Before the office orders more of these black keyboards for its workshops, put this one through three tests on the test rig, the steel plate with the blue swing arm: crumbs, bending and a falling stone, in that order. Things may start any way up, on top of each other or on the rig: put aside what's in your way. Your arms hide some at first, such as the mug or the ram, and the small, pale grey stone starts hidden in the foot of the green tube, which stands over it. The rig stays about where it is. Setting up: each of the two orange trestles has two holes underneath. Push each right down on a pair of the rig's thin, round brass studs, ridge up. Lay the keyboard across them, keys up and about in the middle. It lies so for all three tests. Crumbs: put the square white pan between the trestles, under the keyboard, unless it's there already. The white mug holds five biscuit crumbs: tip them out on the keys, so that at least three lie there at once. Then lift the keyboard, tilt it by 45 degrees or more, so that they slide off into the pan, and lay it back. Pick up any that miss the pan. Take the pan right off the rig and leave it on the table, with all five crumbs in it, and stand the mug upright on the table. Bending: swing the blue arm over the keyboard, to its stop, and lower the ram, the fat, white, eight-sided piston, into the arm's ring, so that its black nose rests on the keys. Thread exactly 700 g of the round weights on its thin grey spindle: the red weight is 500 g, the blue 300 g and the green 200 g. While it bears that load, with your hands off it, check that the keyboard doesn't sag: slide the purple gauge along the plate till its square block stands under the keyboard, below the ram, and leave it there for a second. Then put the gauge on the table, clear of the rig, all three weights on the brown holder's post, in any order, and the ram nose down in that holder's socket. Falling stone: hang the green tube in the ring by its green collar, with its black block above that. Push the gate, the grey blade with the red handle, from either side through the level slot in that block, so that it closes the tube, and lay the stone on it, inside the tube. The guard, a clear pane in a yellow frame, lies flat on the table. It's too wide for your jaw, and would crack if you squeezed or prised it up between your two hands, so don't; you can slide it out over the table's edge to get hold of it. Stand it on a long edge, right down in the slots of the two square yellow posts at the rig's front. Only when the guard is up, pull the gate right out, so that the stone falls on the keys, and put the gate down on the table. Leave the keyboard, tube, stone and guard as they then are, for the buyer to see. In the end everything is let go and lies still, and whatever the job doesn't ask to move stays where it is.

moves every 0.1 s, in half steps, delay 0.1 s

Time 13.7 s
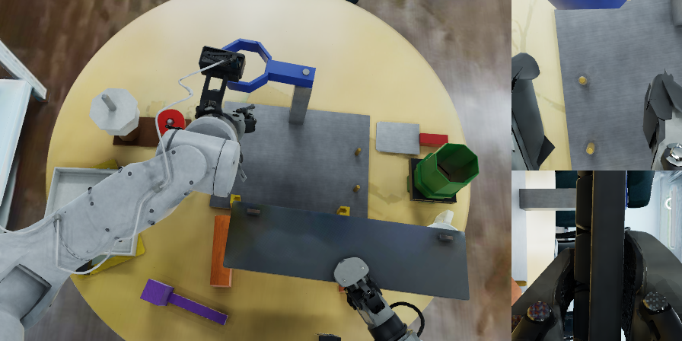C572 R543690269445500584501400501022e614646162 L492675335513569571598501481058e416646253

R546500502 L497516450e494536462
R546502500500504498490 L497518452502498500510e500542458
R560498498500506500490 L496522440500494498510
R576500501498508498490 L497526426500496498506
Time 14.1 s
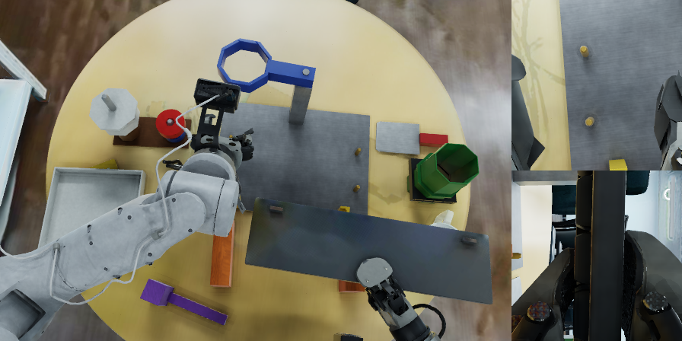C572 R553689269448499586501400500022e619640163 L491679324511568573599502484068e414652246

R548502501 L498516454e498532458
R546500500500504496490 L497518452500500500505e503538449
R558496498 L496524440500496496505
R574498501500506498490 L495532426498496496500
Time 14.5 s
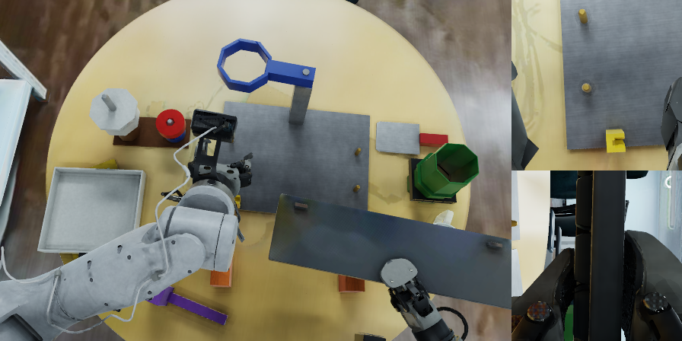C572 R562688269451500587501400500022e622635164 L489682316510567574599502485071e413657239

R548502501 L497520452
R548502501498504496490 L499522452496498500500e513532445
R560496500498506498490 L495522444498494500500e514534432
R575496503500506496490e512468503 L497536424494494497500
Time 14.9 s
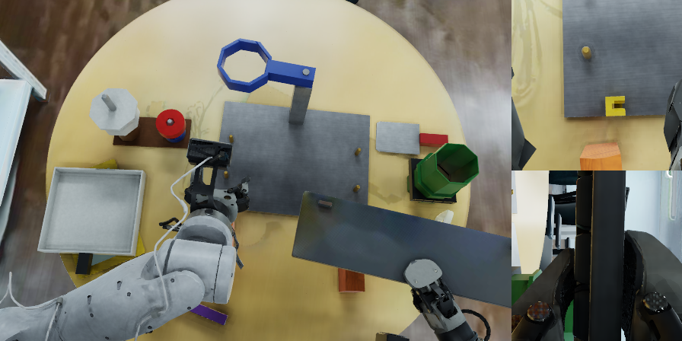C572 R575687269454500589501400501022e625628166 L488687304507568573599502488073e412662228

R546500500e501488494 L498522454
R522502500 L500522454496498498500e510520439
R506502499 L495524444e512522420
R504502502 L497534430494496499500
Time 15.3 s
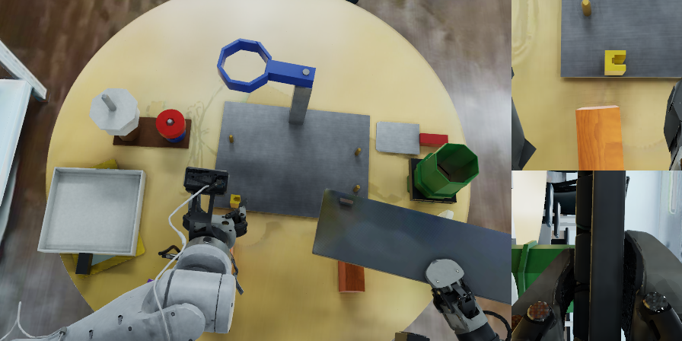C572 R580687269455501589500400501022e626625165 L487692293506569572600501491073e413666216

R506502501 L496522454496496498500
R504500502e490512481 L500516462496498498500e516510438
Re488516475 L499514466e521510428
L499518464496496498500
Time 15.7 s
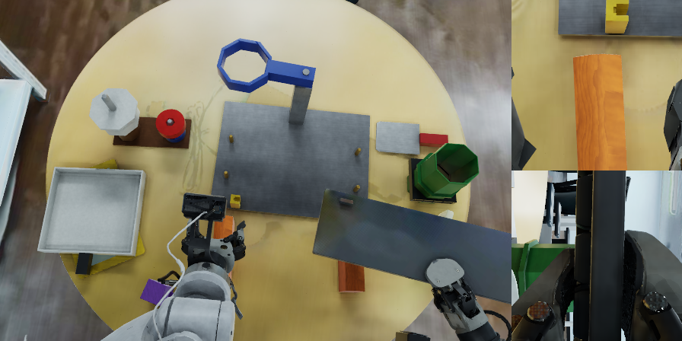C572 R580687269455501589500400501022e625626164 L486696286505570571600501492073e414668206

L495512472
L500506478e519502448
Re486518475 L500506482e526502439
Re483520471 L498508482498498498500
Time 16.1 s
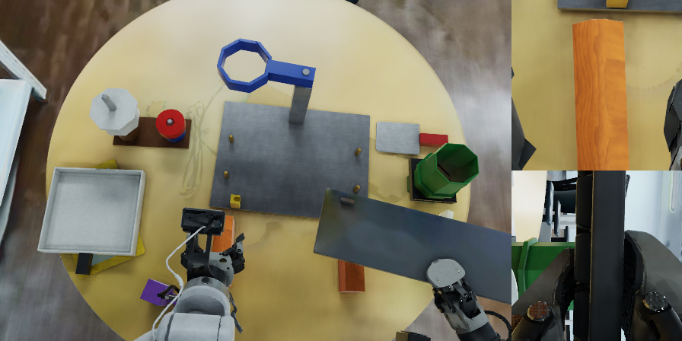C572 R580687269454501589499400501022e624627162 L485698280504571570600500494073e417668195

R504500500 L497506486
L499502488500498498500e526498455
L501504488e535498444
Re482520476 L499506488
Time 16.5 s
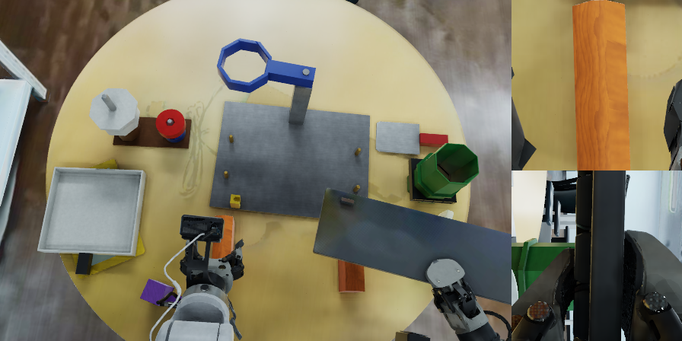C572 R580687269455501589500400501022e623629160 L485699278504571570600500494073e420668188

Re484518475 L498502496
R504500502 Le513500489
L502496502e513500491
hold
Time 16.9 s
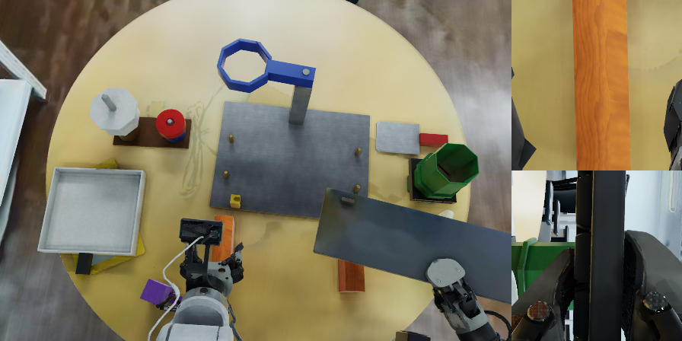C572 R580687269455501589500400501022e621631158 L485700277504572570600500495073e423668183

hold
hold
hold
hold
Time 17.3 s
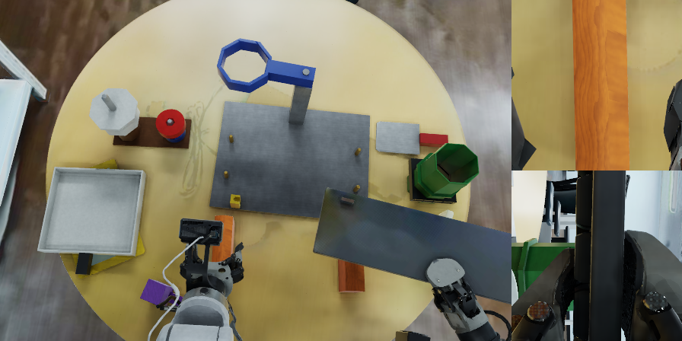C572 R580687269455501589500400501022e621631157 L485700277504572570600499495073e423668183

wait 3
L500530504494498501500
L499556508490498501500
L497554510490498503500e535502487
L497544510494498503500e540500478
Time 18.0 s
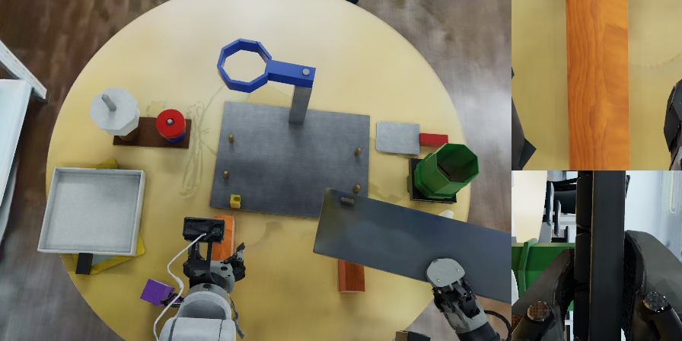C572 R580687269455501589500400501022e621631157 L485706278503574567600500495073e425668183

L500542504494496501500
L498540502
L498528504
L499520506e519498488
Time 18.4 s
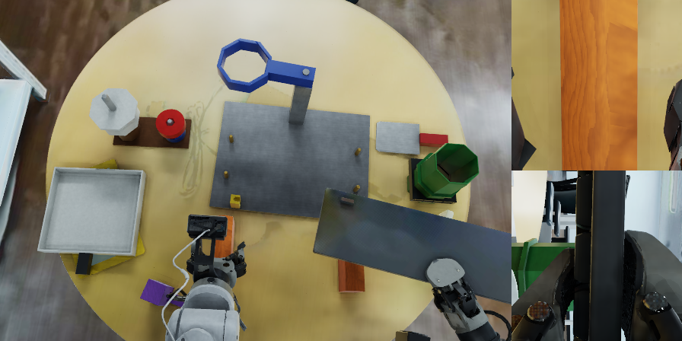C572 R580687269455501589500400501022e621631157 L485713279502576565600500497073e430668181

L498518504e521498486
L498520500
L498520500
L500516502
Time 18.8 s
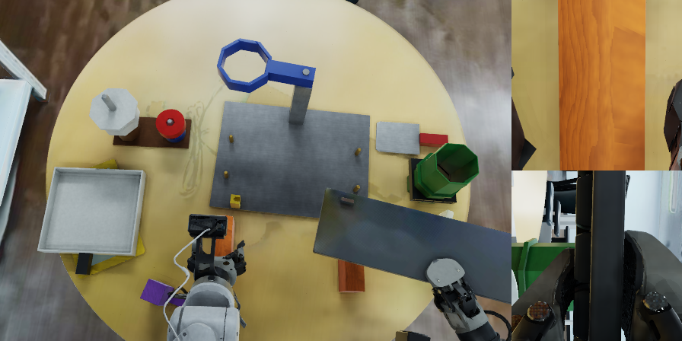C572 R580687269455501589500400501022e621631157 L485717280502576565600500497073e432668179

L500516502
L500510502e511498493
L500504502498500500460e511498493
L500502500498500498460
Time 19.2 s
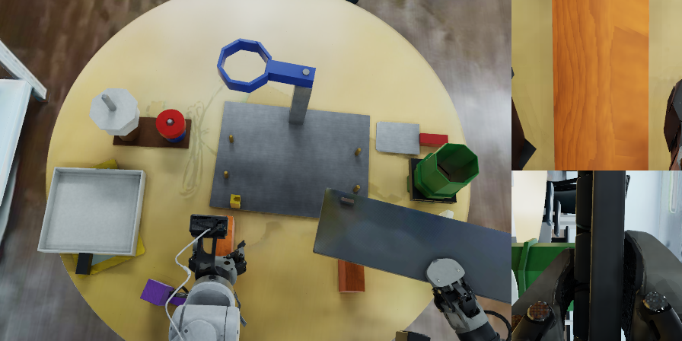C572 R580687269455501589500400501022e621631157 L485719280502576565600500497067e433668179

L498502500500500500460
L498502500500500500460
L498502500500500500460
L498502500500500500460
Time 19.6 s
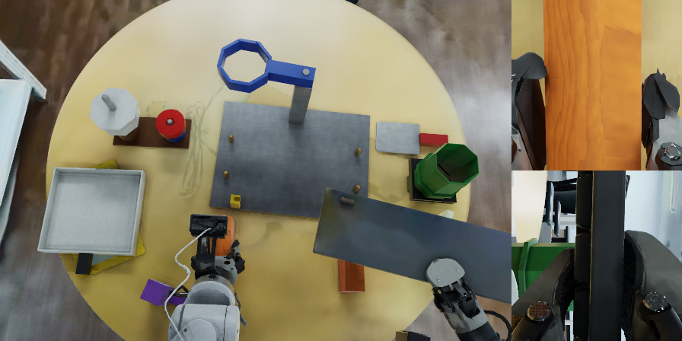C572 R580687269455501589500400501022e621631157 L485719280502577564600500497044e434668179

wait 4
L498468500
L498436502
L505406528
L509398549
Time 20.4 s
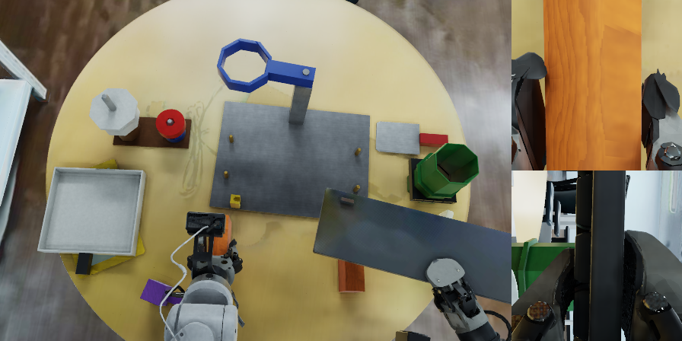C572 R580687269455501589500400501022e621631157 L484712280501578563600501497044e434668180

L508416567506502497490
L505440574
L503456572
L503468548502502498490e539504530
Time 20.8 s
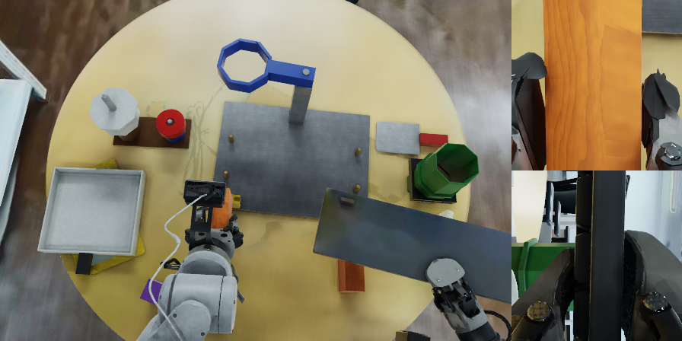C572 R580687269455501589500400501022e621631157 L485698294502577564600501496044e439671191

L503488550e539502526
L504506562
L501506578502502500490
L501498554
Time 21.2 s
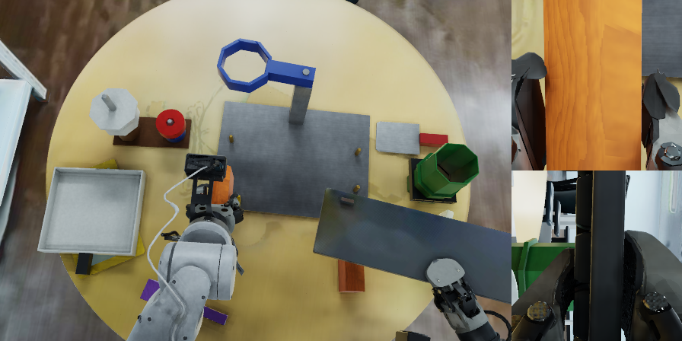C572 R580687269455501589500400501022e621631157 L485698303504577563600500494044e444672198

L501502554
L506508564
L503508578500502500490
L503502554
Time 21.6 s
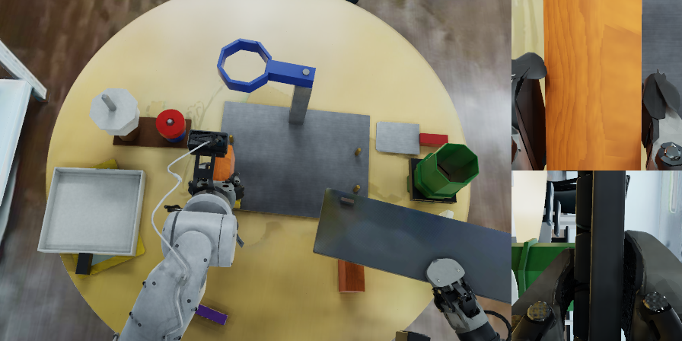C572 R580687269455501589500400501022e621631157 L485701315504577563600500493044e447672207

L501502554
L506508558502504498490
L504506562
L501502550
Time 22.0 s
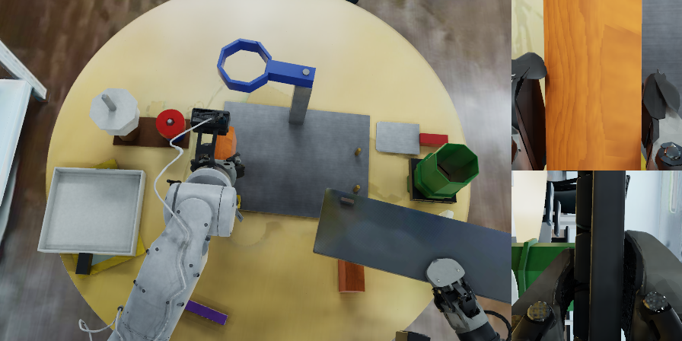C572 R580687269455501589500400501022e621631157 L485703325506577563600500491044e448671216

L501498534
L504504526
L506508522
L506508518e492496519
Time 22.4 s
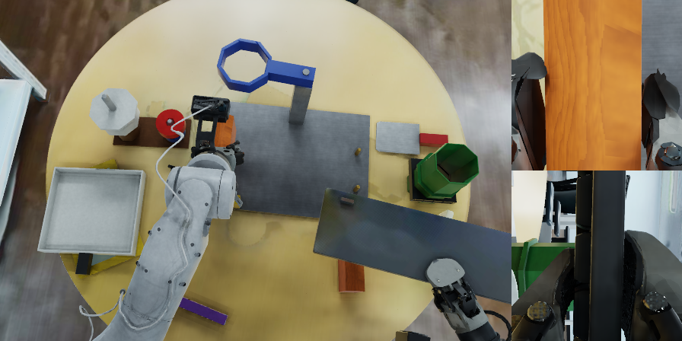C572 R580687269455501589500400501022e621631157 L485705332506577563600500491044e449669221

L506506516e492496517
L502504516
L503504514
L503504514502502500490
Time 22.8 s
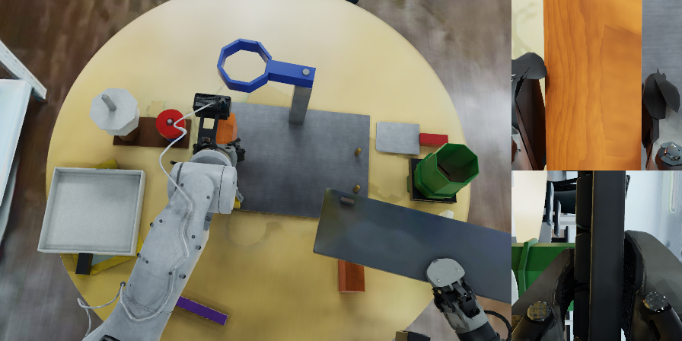C572 R580687269455501589500400501022e621631157 L486707334506577563600500491044e448669224

L503504514
L503500508
L503494506
L502492504
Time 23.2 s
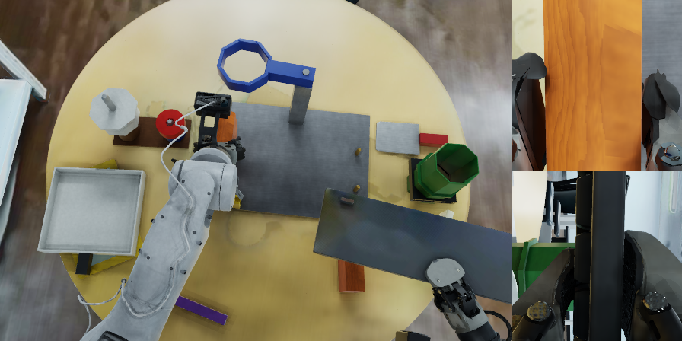C572 R580687269455501589500400501022e621631157 L486709336506577564600500490044e448669225

L502494504
L502494504
L502494504
L502494502
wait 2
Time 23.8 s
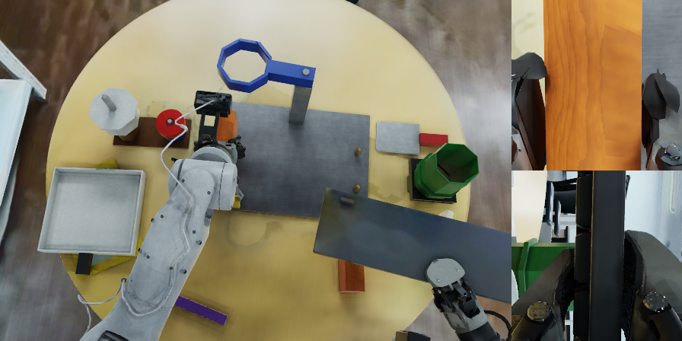C572 R580687269455501589500400501022e621631157 L486708336506577564600500490044e448668225

hold
hold
L504506500
L508510499496502500490
L510510499
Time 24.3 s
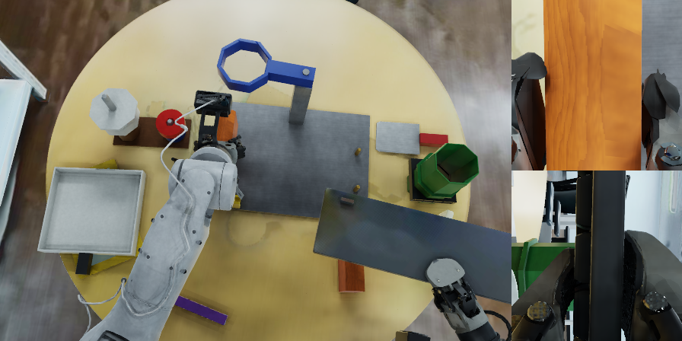C572 R580687269455501589500400501022e621631157 L486709336506577564600500490044e448668225

L508510499
L504514500
L502514498
L502516498
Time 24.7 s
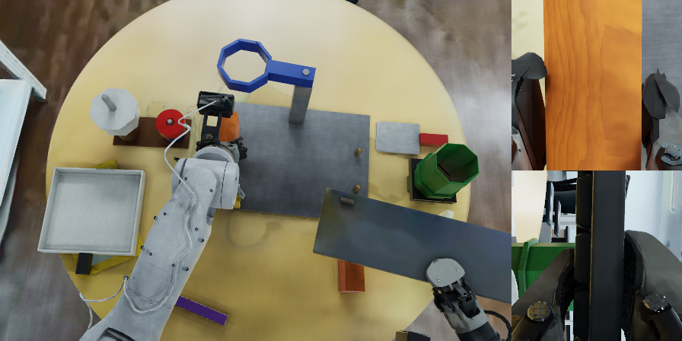C572 R580687269455501589500400501022e621631157 L487711336507577563599500489044e449668226

L504516498
L502516498
L502516498
L502516498
